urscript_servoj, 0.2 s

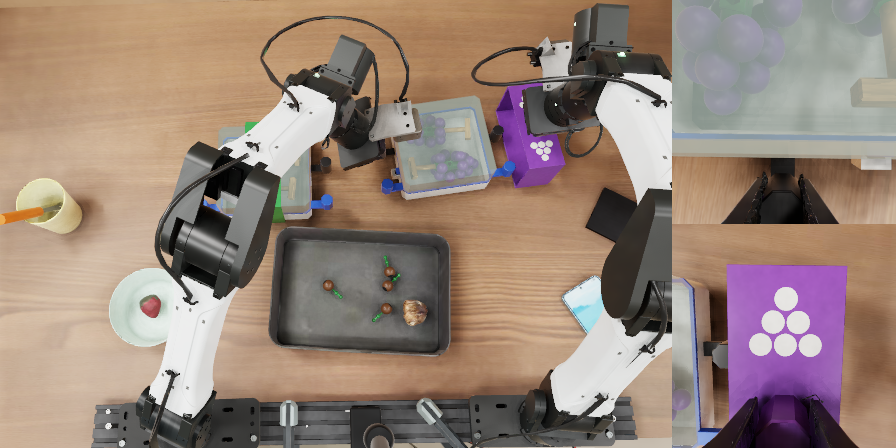R joints -5 113 88 -47 -4 -12, 443 -280 111, 30 4 -95, 12 -99 -1, 22. L joints -28 135 103 -40 23 53, 430 -36 36, 6 -47 -88, -99 -13 0, 18. Camera 28 34 902, 30 0 -95, -2 -100 -1
servoj([-0.0941, 1.9693, 1.5310, -0.8254, -0.0690, -0.2048]) # right
rq_move(197) # right
servoj([-0.4814, 2.3641, 1.7892, -0.7048, 0.4036, 0.9247]) # left
rq_move(208) # left

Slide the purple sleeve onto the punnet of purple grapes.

servoj([-0.1304, 1.9861, 1.5891, -0.8735, -0.1125, -0.2382]) # right
rq_move(226) # right
servoj([-0.4486, 2.3299, 1.6962, -0.6562, 0.4410, 0.9400]) # left
rq_move(245) # left
